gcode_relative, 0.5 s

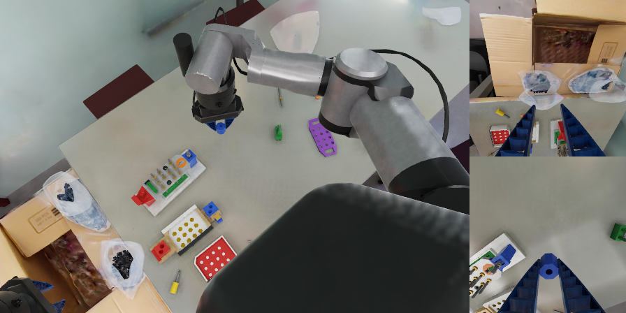R 453 -213 137, -1 0 -100, -47 -88 1, 24. L 352 309 189, 15 -5 -99, 99 10 14, 35. Camera 142 -1 886, 28 -23 -93, -64 -76 0

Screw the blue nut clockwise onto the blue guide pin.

T1 G91 G1 X9.1 Y69.2 Z-6.1 A0.0 B0.0 C48.8 S11.4
T2 G91 G1 X0.0 Y1.3 Z0.5 A0.1 B0.1 C0.2 S34.3
